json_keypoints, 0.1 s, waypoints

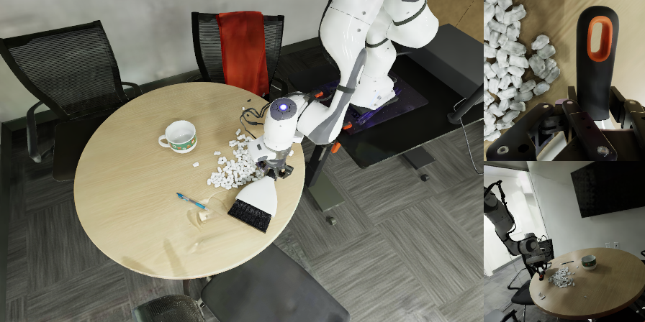R 555 191 65, -2 -1 -100, -60 80 0, 37. Camera 864 583 897, -24 -50 -83, -90 43 0
{"arm": {"points": [557.3, 191.4, 185.4, 572.6, 167.6, 65.3, 538.2, 213.5, 65.5]}}

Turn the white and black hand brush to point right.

{"arm": {"points": [554.3, 191.5, 189.1, 559.9, 183.3, 69.1, 547.8, 199.3, 69.1]}}
